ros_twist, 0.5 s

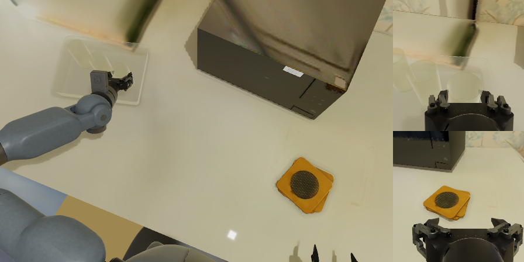R 290 -339 147, 77 21 -61, 25 -97 -1, 103. L 508 520 92, 69 28 -67, 38 -92 1, 62. Camera 171 44 1119, 25 13 -96, 46 -89 0

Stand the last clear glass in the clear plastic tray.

right_twist: {linear: {x: 0.000, y: 0.000, z: 0.000}, angular: {x: 0.00, y: 0.00, z: 0.00}}
right_gripper: {position: 0.103}
left_twist: {linear: {x: 0.000, y: 0.000, z: -0.008}, angular: {x: 0.00, y: 0.00, z: 0.00}}
left_gripper: {position: 0.050}
